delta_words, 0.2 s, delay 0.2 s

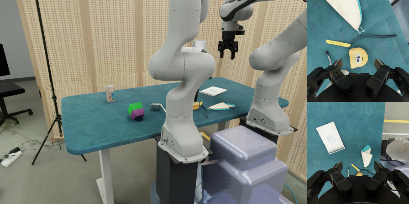R 450 215 1270, 4 100 -5, 40 -6 -91, 85. L 248 433 1148, -1 100 0, -17 0 -98, 85. Camera 500, 0 37 93, 100 0 0

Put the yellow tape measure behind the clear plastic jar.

L down 36 near 2 ccw 4
